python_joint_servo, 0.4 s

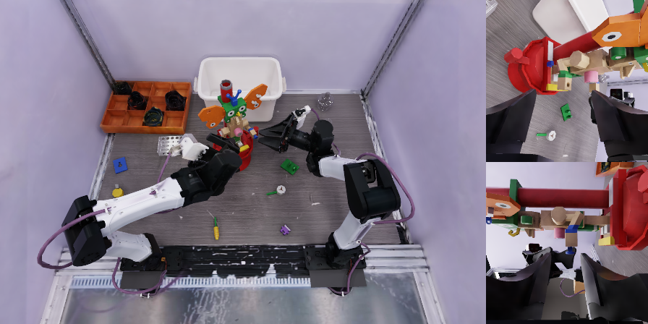R joints 11 98 44 55 -53 89, 356 -68 220, 43 90 2, 3 0 -100, 43. L joints -59 76 58 -20 -57 -85, 294 64 233, 94 8 -34, 32 -59 74, 79. Camera -171 7 968, 49 -1 -87, -1 -100 0
right.servo_j([0.191, 1.712, 0.762, 0.956, -0.921, 1.548])
right.gripper.move(0.043)
left.servo_j([-1.026, 1.330, 1.009, -0.354, -0.997, -1.487])
left.gripper.move(0.079)

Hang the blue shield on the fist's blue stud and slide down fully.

right.servo_j([0.465, 1.517, 0.542, 0.923, -0.450, 1.181])
left.servo_j([-0.600, 1.135, 0.675, 0.005, -0.648, -1.012])
left.gripper.move(0.080)
